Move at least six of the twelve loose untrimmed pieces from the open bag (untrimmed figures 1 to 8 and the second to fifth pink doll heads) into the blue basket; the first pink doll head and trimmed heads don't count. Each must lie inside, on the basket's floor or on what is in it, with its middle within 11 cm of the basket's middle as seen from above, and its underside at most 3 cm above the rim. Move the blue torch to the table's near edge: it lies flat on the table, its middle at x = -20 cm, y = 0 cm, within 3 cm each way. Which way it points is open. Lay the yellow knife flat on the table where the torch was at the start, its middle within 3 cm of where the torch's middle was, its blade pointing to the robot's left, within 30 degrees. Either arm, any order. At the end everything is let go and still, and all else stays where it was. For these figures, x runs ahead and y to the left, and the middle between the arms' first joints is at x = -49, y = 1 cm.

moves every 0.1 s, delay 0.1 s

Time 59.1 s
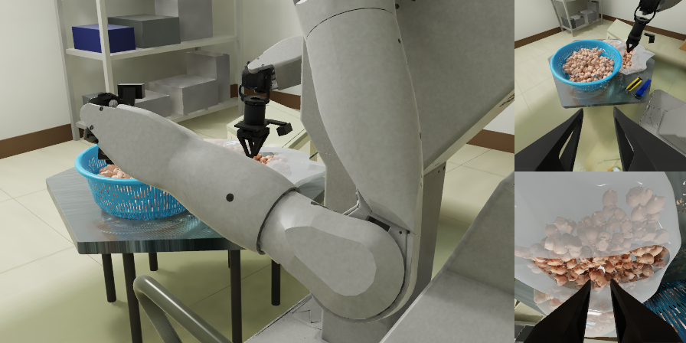C521 R496623596494600503456500410031e598532620 L446581489502553585600499498046e532581386

hold
R501500502
R501500502
R501500502
R506503498500498500500
R511506495500495500500
R514513492499495500500
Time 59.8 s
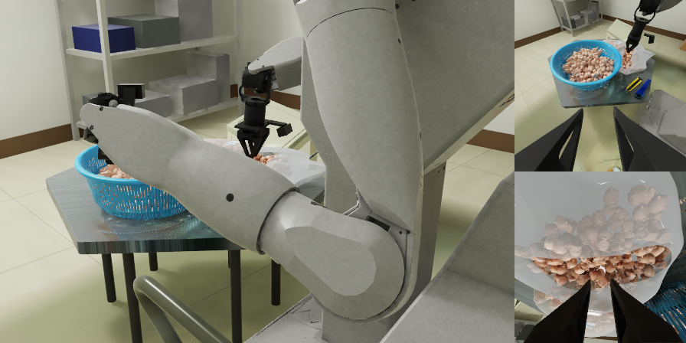C521 R496623596494600504458501409031e599533620 L446581489502553585600499498046e532581386

R517518492499495499500
R511519495
R505517498e503512494
R501515500e501512494
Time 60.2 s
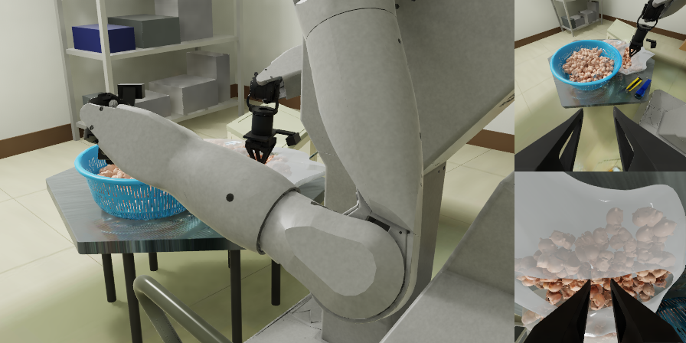C521 R501629594494600503463500407031e601534619 L446581489502553585600499498046e532581386

R502515499
R502515494
R501513497
R502511498499500500495
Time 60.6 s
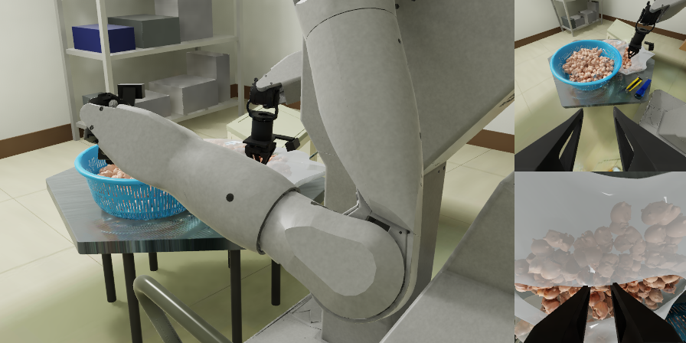C521 R500633594493600503463500407031e601537618 L446581489502553585600499498046e532581386

R505509498500501499495
R507508499500501498491
R507508499500500498491
R507508499500500498491
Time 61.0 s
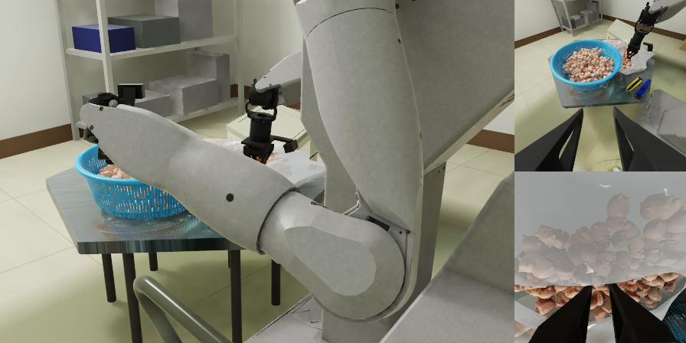C521 R499633594492600503463499407026e601538617 L446581489502553585600499498046e532581386

R507507499500500498495
R507507499500500498495
R507508499500500498495
R507507499500500498505
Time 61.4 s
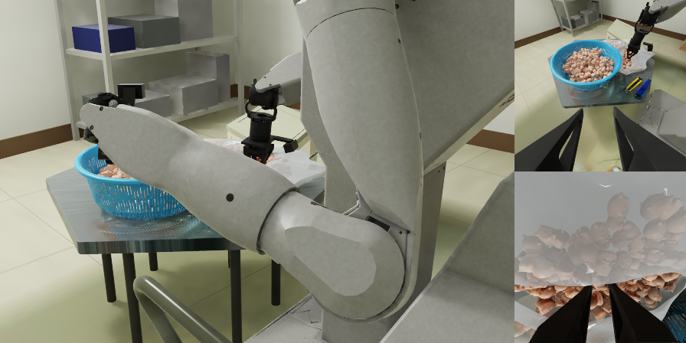C521 R499633594492600503463499407026e601538618 L446581489502553585600499498046e532581386

R507507499
R507507499
R507508499
R507507499
R507507499
R507507499
R506500500
R505492501
R503471501
R501453501
R486445498
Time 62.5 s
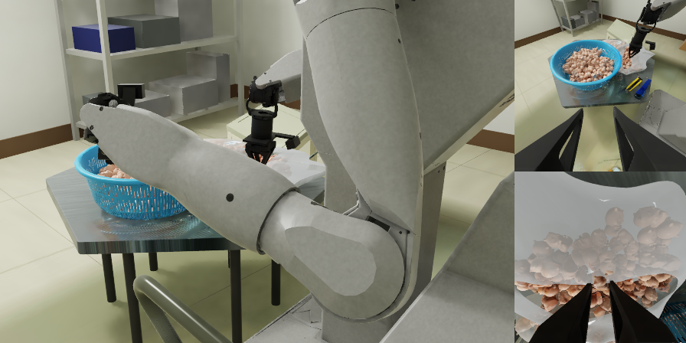C521 R501629592495600502463500407026e601536618 L446581489502553585600499498046e532581386

R468443498
R452452487
R442460475
R435473472
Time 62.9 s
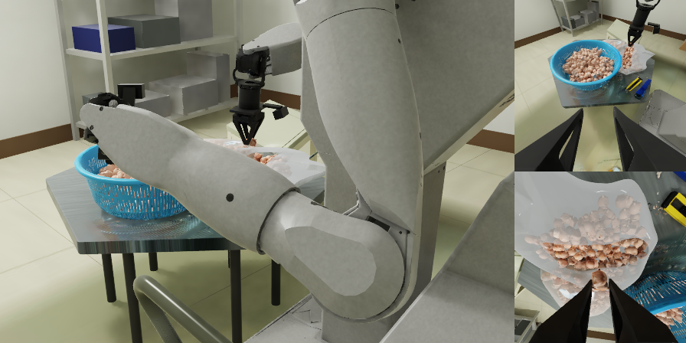C521 R490609591496600503461501408026e593530621 L446581489502553585600499498046e532581386

R433482474
R432491476
R429496473e429502481
R426499470e426502475
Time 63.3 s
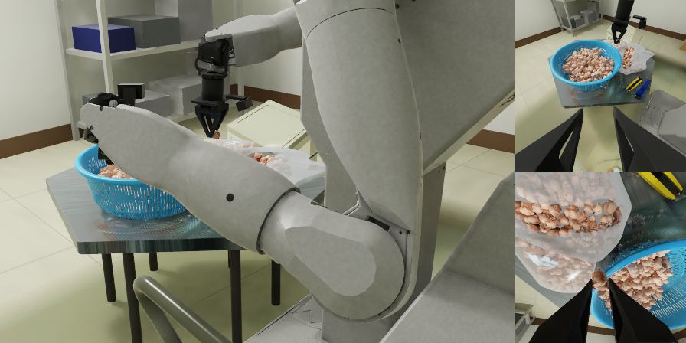C521 R467603583494600503462501407026e571530617 L446581489502553585600499498046e532581386

R422499468e423502469
R418498468e421501463
R413498466e418499455
R418505467e423501451
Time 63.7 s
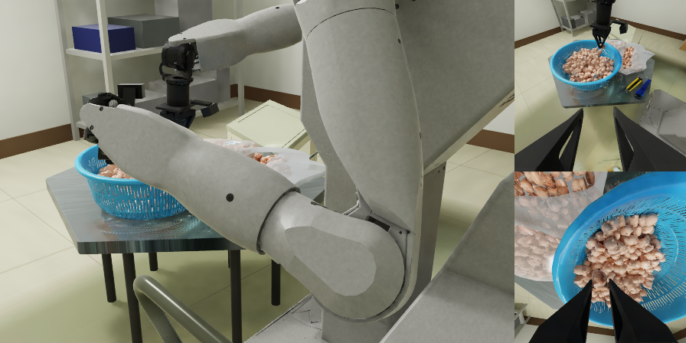C521 R446604575495600503462501407026e550532609 L446581489502553585600499498046e532581386

R422513467e427503447
R439524472e442508452
R455534478e457512457
R474531484e473512470
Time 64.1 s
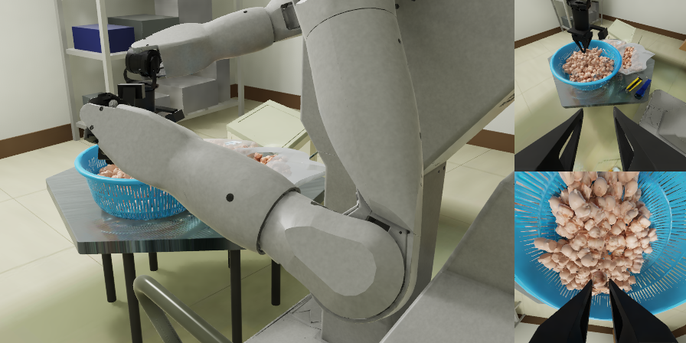C521 R426608569494600503462500407026e533533597 L446581489502553585600499498046e532581386

R492525489
R501513494498500499514
R501504505500501499511
R501500505500500500507
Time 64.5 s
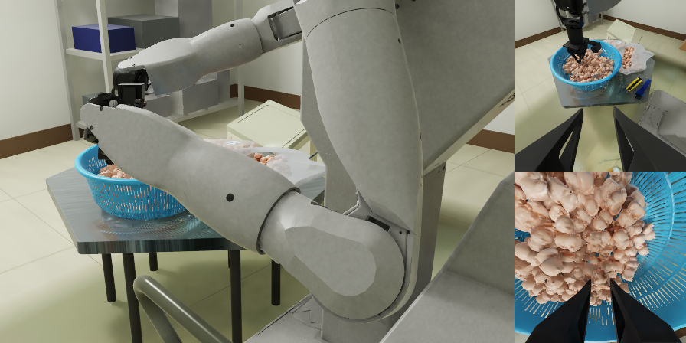C521 R421617562494600501463499407032e527537589 L446581489502553585600499498046e532581386

R501499506
R501500505
R501500504
R501500503
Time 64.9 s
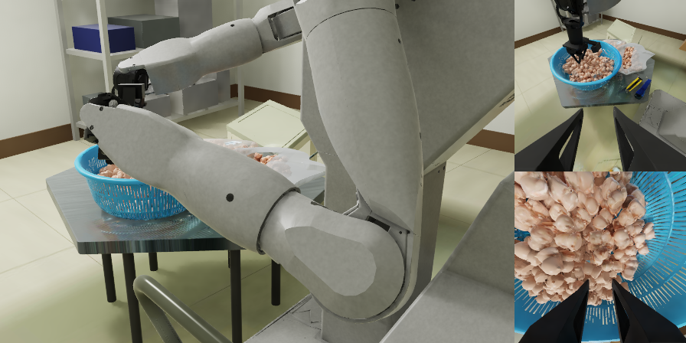C521 R421617563494600501463498407036e527537589 L446581489502553585600499498046e532581386

R501500503
R501500503
hold
R499499497
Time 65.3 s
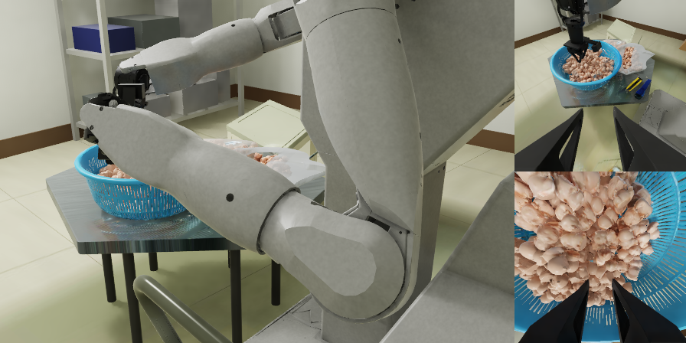C521 R422617565494600502463499407036e527536590 L446581489502553585600499498046e532581386

R499499497
R499499498
R500500498
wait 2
R502492500
R505484502
R516470507500501500500
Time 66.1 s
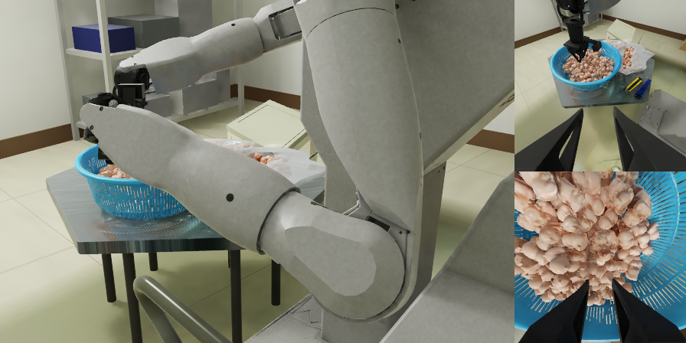C521 R422616564495600502463500407036e528536591 L446581489502553585600499498046e532581386

R526461517501503500500
R543469528501508501500
R556482535501513501500
R570494538500515500500e567499541
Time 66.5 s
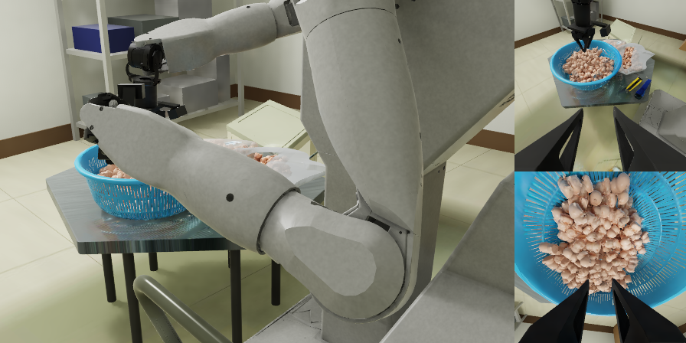C521 R432602569493600503459500409036e537531601 L446581489502553585600499498046e532581386

R580502537499516499500e576503538
R585503537499516499495e582504534
R589502539499517499495e589503531
R592507542500517499492e593503526
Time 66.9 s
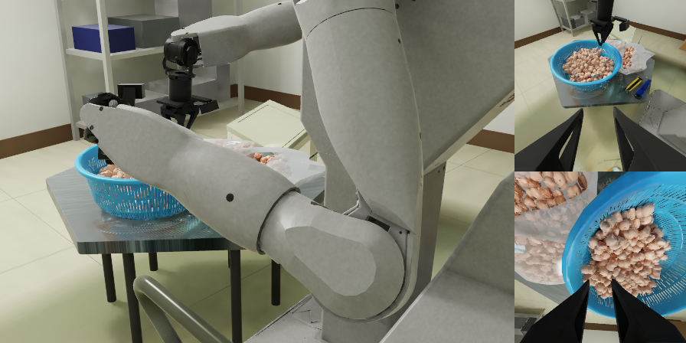C521 R453602579494600504446500416033e557531613 L446581489502553585600499498046e532581386

R596515544500517499495e597502522
R591530540500513499500e591505514
R586542537500509499500e584508508
R566546527500506499500e563511501
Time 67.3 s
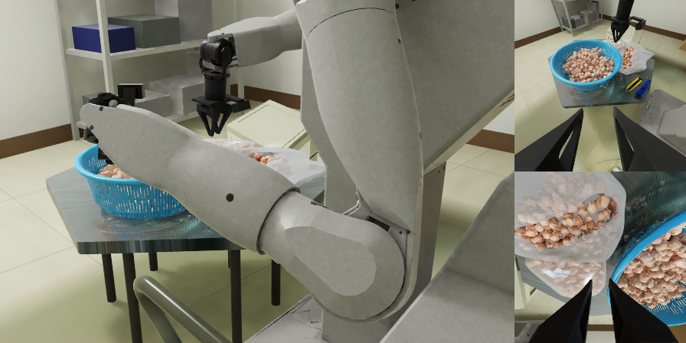C521 R474605590494600504435500424026e578532619 L446581489502553585600499498046e532581386

R546544517500504499500e541513497
R522532505
R502518496
R492505494
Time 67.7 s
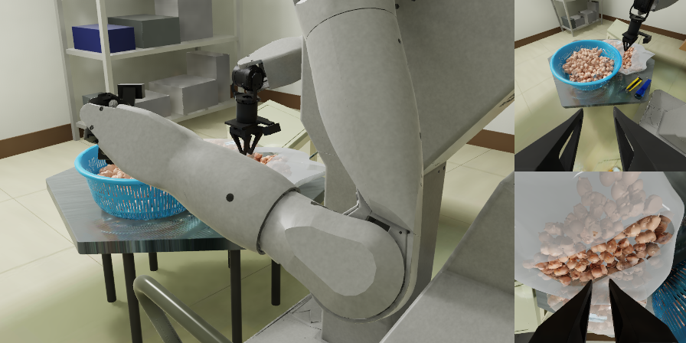C521 R492622597498600505432502427026e594536619 L446581489502553585600499498046e532581386

R494503499
R499503501
hold
hold
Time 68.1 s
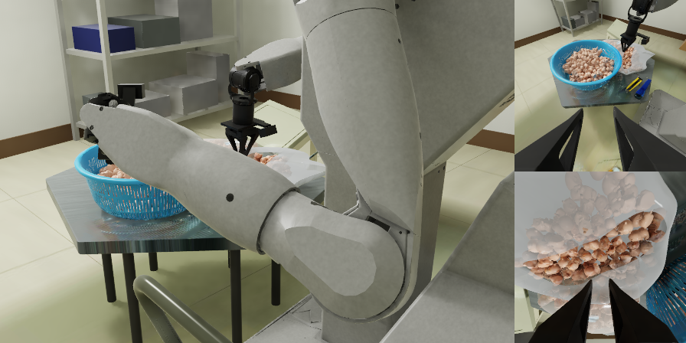C521 R489622596496600504432500426026e592537618 L446581489502553585600499498046e532581386

hold
R503505495500500500505
R507511491500500500505
R508518490
R510524488
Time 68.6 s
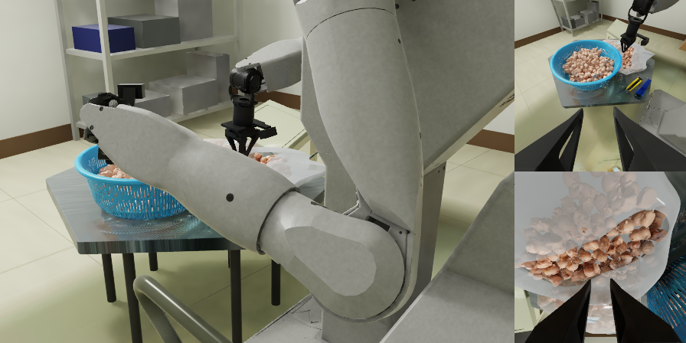C521 R489624595495600505432500427030e593538618 L446581489502553585600499498046e532581386

R507522492
R502517497e502513493
R499514499e500513493
R500514498
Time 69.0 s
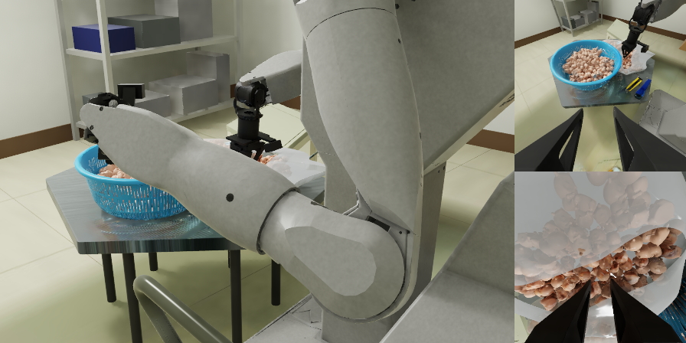C521 R492631594495600505432501427030e594541616 L446581489502553585600499498046e532581386

R503515496
R501513498
R500507498499500500495
R499504498499500500495
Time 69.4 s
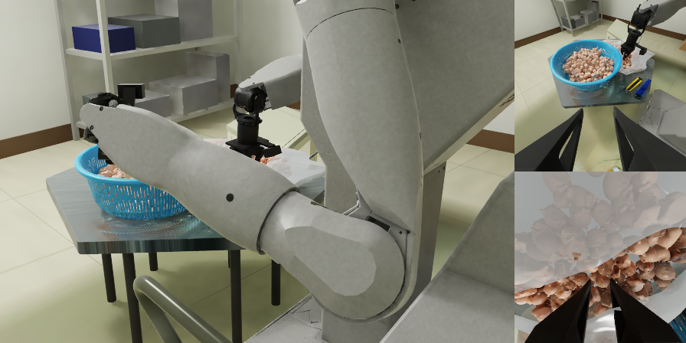C521 R492635593495600505432500427029e593543615 L446581489502553585600499498046e532581386

R500505499500500500491
R501505500500500500491
R501504500500500500491
R501504500500501500491
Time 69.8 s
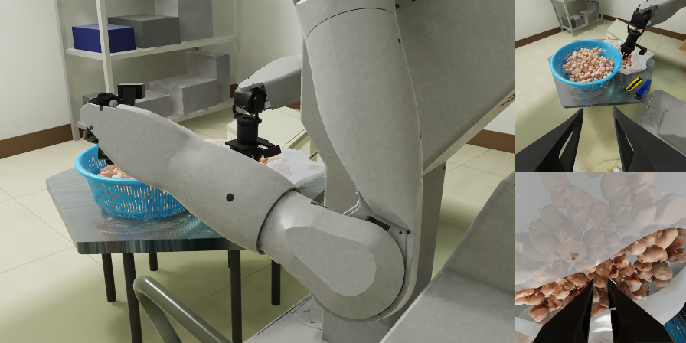C521 R491635593495600504432500426022e593544614 L446581489502553585600499498046e532581386

R501504501500501500495
R501505500500501499495
R501504500500500500495
R501504500500500500505
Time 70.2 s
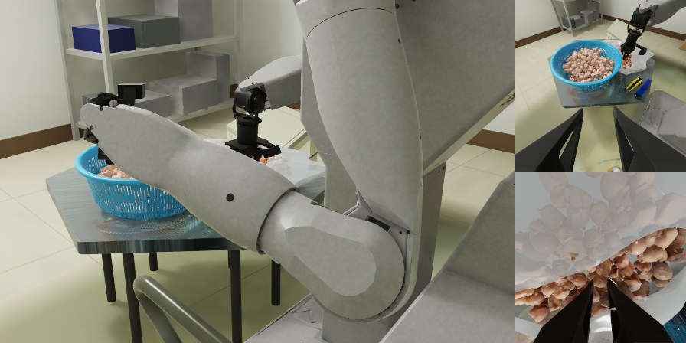C521 R491635593495600504432500426021e593544614 L446581489502553585600499498046e532581386

R501504500
R501504501
R501504500
R501504500
R501504500
R502505501
R501496500
R501489500
R500467500
R500449499
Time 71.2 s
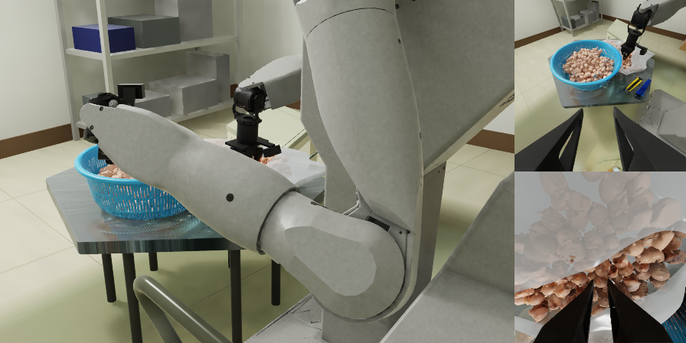C521 R492633591496600504433500426021e593543615 L446581489502553585600499498046e532581386

R487435499
R476432497
R464443486e470494502
R452453475e455501497
